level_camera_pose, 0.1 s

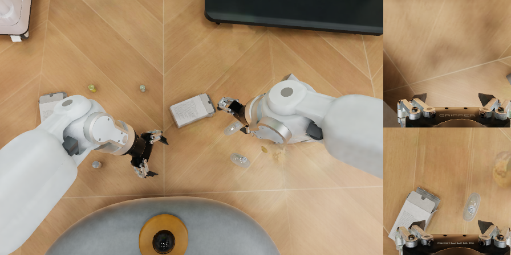R 189 657 177, -8 98 19, 77 18 -61, 87. L -7 708 62, 48 87 -15, 31 -1 95, 89. Camera 776, 11 97 22, 99 -11 0
R547664294492598519577518439087 L498677265548587485531499595089

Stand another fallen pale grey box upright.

R537665295490597520569521431087 L498677266548587485531499595090
